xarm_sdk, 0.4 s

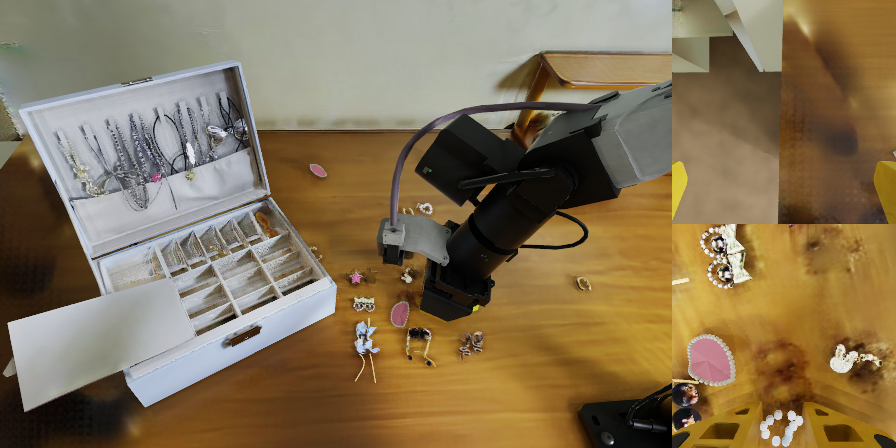R 175 -177 13, 8 29 -95, 94 -33 -2, 19. L 270 445 304, 46 -1 -89, 0 -100 1, 94. Camera -119 -15 453, 69 -10 -71, -9 -99 4
right.set_servo_cartesian([174.8, -176.8, 13.5, -178.7, -17.3, 70.4])
right.set_gripper_position(174)
left.set_servo_cartesian([270.3, 444.8, 303.8, 179.2, -27.4, 0.5])
left.set_gripper_position(850)

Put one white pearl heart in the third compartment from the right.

right.set_servo_cartesian([197.6, -112.6, 79.5, -173.7, -30.2, 80.9])
right.set_gripper_position(0)
left.set_servo_cartesian([270.2, 444.9, 303.9, 179.2, -27.5, 0.5])
